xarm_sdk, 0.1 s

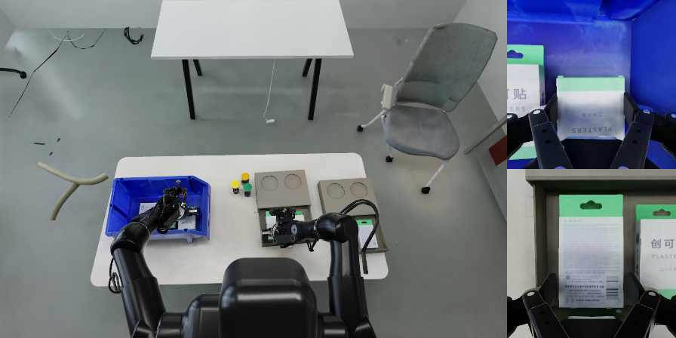R 385 -110 47, 31 3 -95, 8 -100 -1, 80. L 470 278 39, 29 -8 -95, 5 -99 10, 72. Camera 1 8 1275, 49 -2 -87, -1 -100 1
right.set_servo_cartesian([384.9, -110.4, 46.5, -179.4, -18.2, 4.2])
right.set_gripper_position(776)
left.set_servo_cartesian([469.6, 278.1, 38.8, 173.9, -16.6, 4.5])
left.set_gripper_position(695)

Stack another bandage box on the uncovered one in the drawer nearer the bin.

right.set_servo_cartesian([386.8, -108.2, 77.9, -176.3, -17.4, 2.2])
right.set_gripper_position(784)
left.set_servo_cartesian([473.7, 278.8, 87.6, 171.8, -16.6, 5.6])
left.set_gripper_position(662)
